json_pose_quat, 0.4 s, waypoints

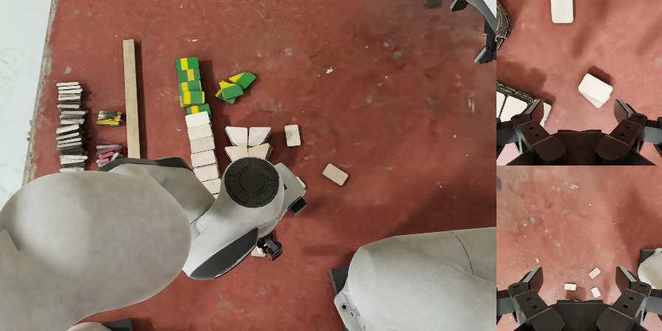R 323 -427 357, -2 0 -100, -100 -1 2, 85. L 164 -64 59, 0 0 -100, -90 -43 1, 85. Camera 6 -21 966, 30 -7 -95, -23 -97 0
{"right": {"position": [0.323, -0.427, 0.357], "rotation": [0.010, 0.709, -0.705, -0.007], "gripper": 0.085}, "left": {"position": [0.164, -0.064, 0.059], "rotation": [0.002, 0.844, -0.536, -0.001], "gripper": 0.085}}

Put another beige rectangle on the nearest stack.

{"right": {"rotation": [0.010, 0.710, -0.704, -0.008]}, "left": {"position": [0.145, -0.083, 0.031], "rotation": [-0.004, 0.677, -0.736, -0.001]}}
